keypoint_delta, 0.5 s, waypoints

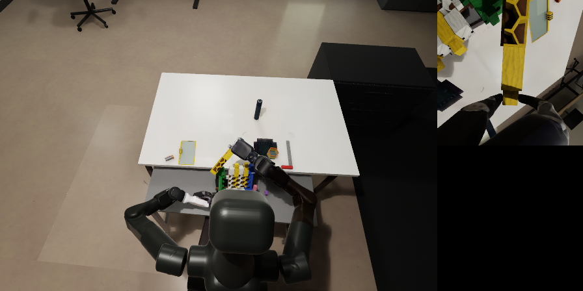R 83 1027 622, -29 76 58, -80 -53 29, 19, tips -10 88 172, -11 128 185, -17 88 124, -37 96 123, -56 103 119. L -31 1272 469, 73 19 66, 55 42 -72, 0, tips -10 106 162, -12 138 166, 6 108 114, 22 106 114, 43 109 112. Camera 1281, 1 85 53, 100 -1 0

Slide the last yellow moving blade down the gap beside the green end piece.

R500500500485491505515510494t500500500r500500500 L499501499502500498502500498t500500500i500500500
